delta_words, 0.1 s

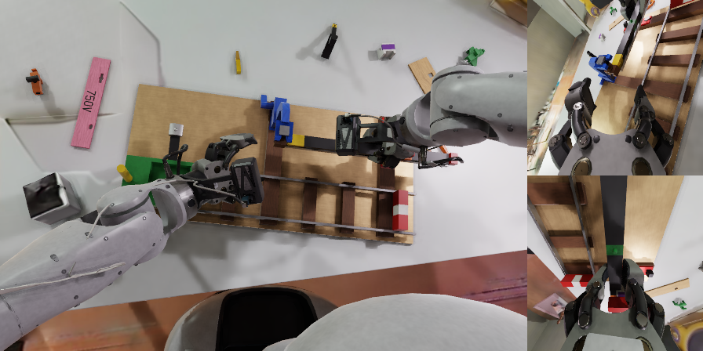R 324 778 247, -14 99 2, 8 0 100, 24. L 81 742 212, 77 35 54, 31 54 -78, 71. Camera 868, 13 96 24, 99 -14 0

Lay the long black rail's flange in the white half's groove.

R left 4 up 1 close 24 L right 0 tipaway 0
